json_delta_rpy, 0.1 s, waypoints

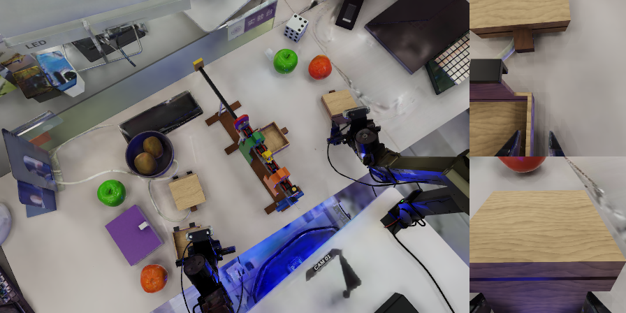R 334 -355 16, 75 -35 -56, -43 -90 0, 62. L 332 221 21, 63 -30 -72, -44 -90 -1, 22. Camera 277 158 1062, 17 -16 -97, -63 -77 1

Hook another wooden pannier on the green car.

{"right": {"position": {"x": 0.4, "y": 0.9, "z": -0.1}, "rotation": {"roll": 0.3, "pitch": 0.3, "yaw": 0.7}, "grip": 0.24}, "left": {"position": {"x": 2.8, "y": 0.3, "z": 0.0}, "rotation": {"roll": -0.5, "pitch": -0.3, "yaw": 1.2}, "grip": 0.00}}
